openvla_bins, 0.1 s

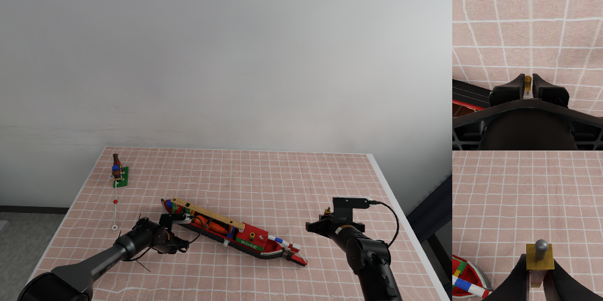R 285 198 693, 3 -1 100, 100 0 -3, 10. L -184 340 834, 11 54 83, -99 2 12, 11. Camera 890, 0 -70 -71

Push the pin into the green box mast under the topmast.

114 113 135 129 119 119 0 132 120 128 127 149 114 0
